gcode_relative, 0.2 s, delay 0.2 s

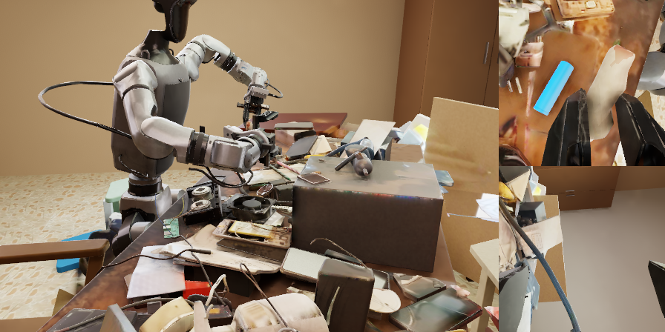R 301 -46 171, 26 96 7, 1 -7 100, 79. L 167 270 98, 3 -68 -74, -90 -33 27, 19. Camera 480 -1065 443, -22 92 -33, 97 23 0

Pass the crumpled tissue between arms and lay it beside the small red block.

T1 G91 G1 X0.0 Y0.0 Z0.0 A0.0 B0.0 C0.0 S79.5
T2 G91 G1 X-6.8 Y13.1 Z-19.5 A3.8 B0.3 C-0.4 S0.0
